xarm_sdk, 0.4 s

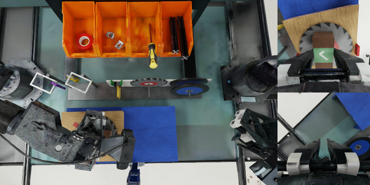R -211 -283 241, -20 17 -96, 65 76 0, 17. L -198 117 158, 0 0 -100, -99 17 0, 42. Camera -147 -6 682, 16 -2 -99, -2 -100 2
right.set_servo_cartesian([-210.9, -283.4, 240.7, -179.9, -15.3, 139.1])
right.set_gripper_position(235)
left.set_servo_cartesian([-197.5, 117.4, 158.4, -179.9, 0.3, -99.6])
left.set_gripper_position(584)

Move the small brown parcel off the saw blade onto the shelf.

right.set_servo_cartesian([-211.0, -283.2, 240.9, -179.9, -15.3, 139.1])
right.set_gripper_position(244)
left.set_servo_cartesian([-198.7, 111.2, 184.4, -180.5, -1.0, -96.7])
left.set_gripper_position(0)
